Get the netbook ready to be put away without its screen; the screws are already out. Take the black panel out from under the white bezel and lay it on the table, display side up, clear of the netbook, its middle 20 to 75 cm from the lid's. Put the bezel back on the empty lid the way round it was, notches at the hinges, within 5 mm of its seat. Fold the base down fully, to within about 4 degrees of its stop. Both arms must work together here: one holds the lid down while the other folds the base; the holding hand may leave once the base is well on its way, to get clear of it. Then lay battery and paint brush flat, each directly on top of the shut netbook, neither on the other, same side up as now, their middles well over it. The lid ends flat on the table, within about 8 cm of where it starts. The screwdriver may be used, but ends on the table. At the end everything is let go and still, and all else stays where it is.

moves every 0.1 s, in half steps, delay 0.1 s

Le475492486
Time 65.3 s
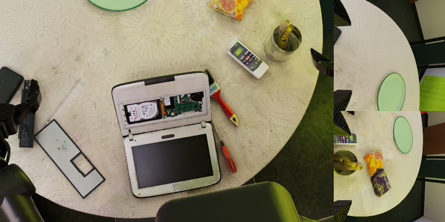C581 R594751339447555564577500564106e613704214 L404750311498556583600503500105e448714187

Le449482471
Le438476467
L503504497e440474469
L503504497e439470473
L500504498e438466475
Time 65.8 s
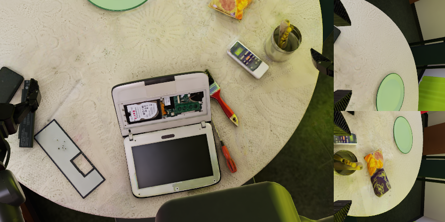C581 R594751339447555564577500564106e613704214 L404750312499555584600502501105e437709182

L495506495e430458475
L493506494e426452476
L498506493e423446479
L497504495e420440483
L497504495e421436487
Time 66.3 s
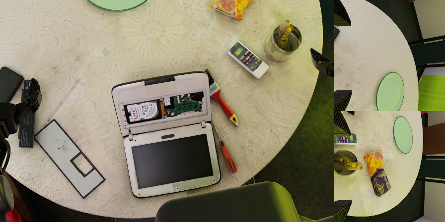C581 R594751339447555564577500564106e613704214 L404750312499555584600503499105e423700178

L495506495e424434492
L496506493e424430498
L494506492e425426503
L493504494e428424509
L491506494e435426513
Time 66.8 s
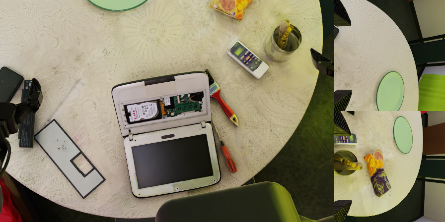C581 R594751339447555564577500564106e613704214 L405750312500555583600503499105e412690178

L489502493
L489504493
L491502496
L493500496
L494498499
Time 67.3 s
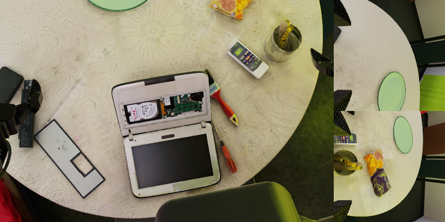C581 R594751339447555564577500564106e613704214 L404750311499556583600503500105e406684179

hold
hold
hold
hold
hold
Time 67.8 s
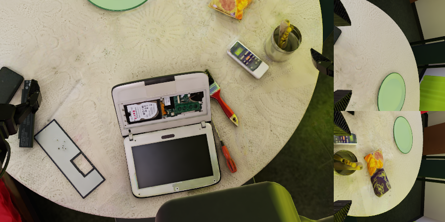C581 R594751339447555564577500564106e613704214 L404750311498556583600503500105e405683179

L522510487495498497491
L543520475491496494491
L580534458486496488475
L602544444481494485479
L614550435479494485468
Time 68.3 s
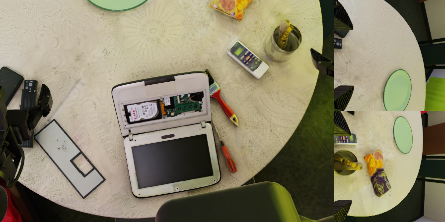C581 R594751339447555564577500564106e613704214 L416757303498564577600497505084e407684176

L614548435479494485477
L611550430479494485469
L608548427479492485478
L603548422471496491482
L599548421464500497491
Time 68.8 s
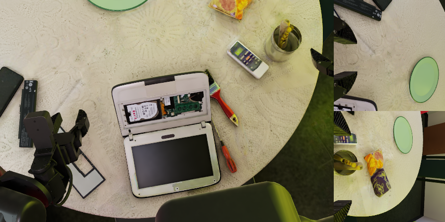C581 R594751339447555564577500564106e613704214 L442770285501579561598489514046e415692173

L594542424463500501492
L595542422463500501494
L596544418463502501492
L592546417463502501495
L584548424465500500493
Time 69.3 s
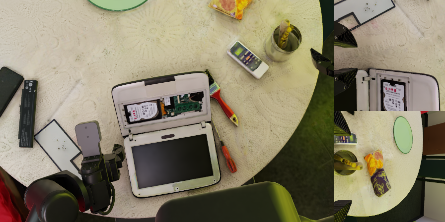C581 R594751339447555564577500564106e613704214 L463782263497595530599497517035e426702177

L577550430465500500495
L546556462480500499500
L522560493
L502538500
L504512499
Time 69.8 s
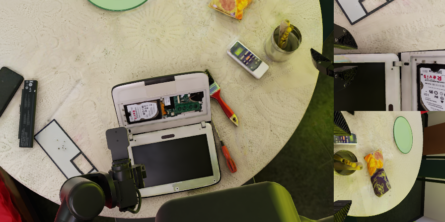C581 R594751339447555564577500564106e613704214 L473794254497599516598500517031e435708180

L504500501
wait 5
L501506502
L500512502
L498512501
L498512501
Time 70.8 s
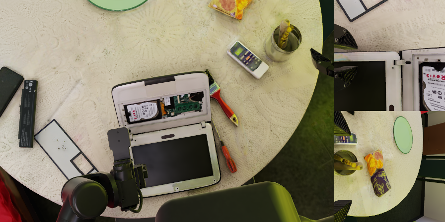C581 R594751339447555564577500564106e613704214 L474796255498599516598499517031e436709181

L499514504
L499514504
L497512503
L497514503
L498512501
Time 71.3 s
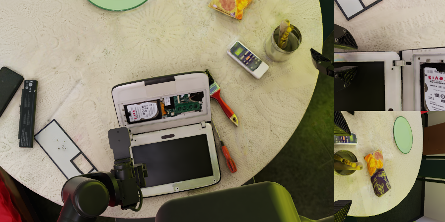C581 R594751339447555564577500564106e613704214 L473799255498599516598500517031e436709181

L500510502
L500510502
L500510502
L498508501
L498506501
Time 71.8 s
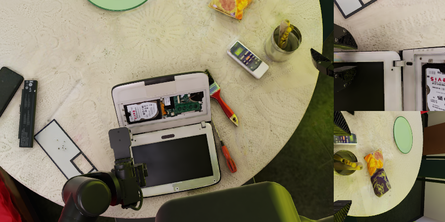C581 R594751339447555564577500564106e613704214 L473801255498599516599500517030e436709182

L500500500
hold
L500498500
hold
L500500500500500500479
L498500500500500500479
L498500500500500500484
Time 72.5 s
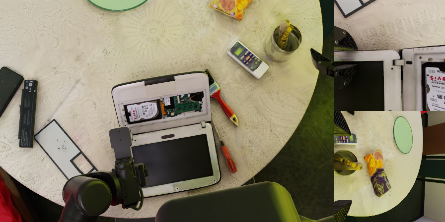C581 R594751339447555564577500564106e613704214 L474801256498599516599500517018e436710182

L498500500500500500492
L498500500500500500492
L498500500500500500492
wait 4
R490500491490500500491 L489478495
R480500481480500499491 L478458490
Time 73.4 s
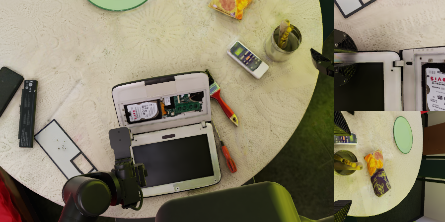C581 R594752338447557563578502563105e613704215 L473800255498599516598499517018e434708181

R463494473471496499479 L438458491
R455494465467496498483 L407468492
R453490466466496498475 L384474493
R450492467463496499482 L388474494
R452492468466496498476 L389476492
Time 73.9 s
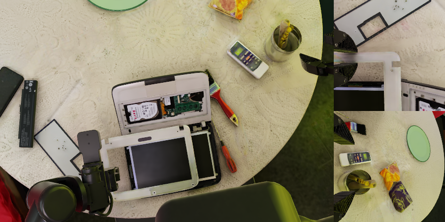C581 R585752329447574541577521560075e618702223 L452792252498599516598499517018e421699177

R452492468466496498483 L389476492
R456494469467496498479 L389476490
R463494475471496499485 L387476489
R467498476475498500483 L386478487
R472502479478498499488 L386482485
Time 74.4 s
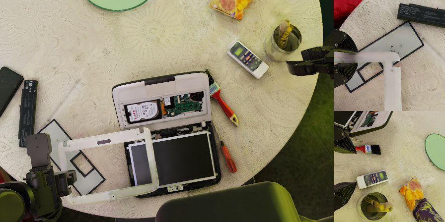C581 R575752320447583518576537554047e623698238 L424786250499599516599498517018e407684176

R482504481480500497486 L386498479493498502490
R490504481478500497491e549438553 L390512471487498501490
R487504476479502495489e536450546 L437550464480498499490
R489508477483502494493 L479580460472498497490
R482514471489504493494 L514586475481498493490
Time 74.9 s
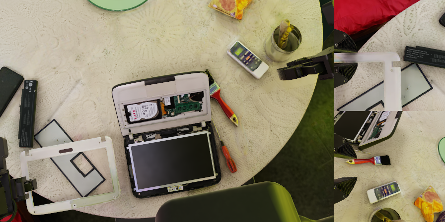C581 R570753314449586504577543547030e629690246 L405794241499600502598501518018e402679180

R472518462493506494500 L505570497
R467524451496508493500 L504548501
R465530442496508491500e498512467 L506532499
R457534432497510489500e511500455 L503516503
R458544420497512485500 L503510503
